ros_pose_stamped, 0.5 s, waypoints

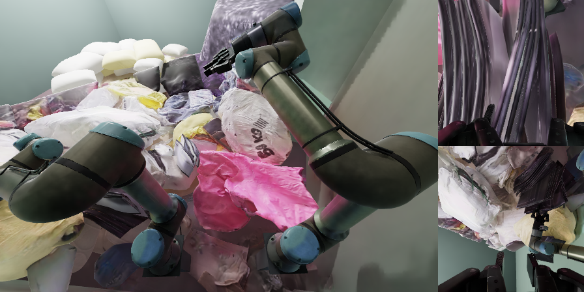R 507 38 722, -4 87 -48, -100 -5 0, 31. L 251 616 290, -22 -33 -92, -92 37 9, 56. Camera -98 -1 1016, 63 1 -77, -2 -100 -3
right_pose: {position: {x: 0.5066, y: 0.0383, z: 0.7219}, orientation: {x: -0.623, y: 0.595, z: 0.368, w: 0.350}}
right_gripper: {position: 0.0313}
left_pose: {position: {x: 0.2509, y: 0.6157, z: 0.2902}, orientation: {x: 0.556, y: -0.807, z: 0.075, w: 0.186}}
left_gripper: {position: 0.0564}

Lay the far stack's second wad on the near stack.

right_pose: {position: {x: 0.5066, y: 0.0384, z: 0.7218}, orientation: {x: -0.623, y: 0.595, z: 0.368, w: 0.350}}
right_gripper: {position: 0.0308}
left_pose: {position: {x: 0.2541, y: 0.6202, z: 0.3045}, orientation: {x: 0.556, y: -0.807, z: 0.075, w: 0.186}}
left_gripper: {position: 0.0876}
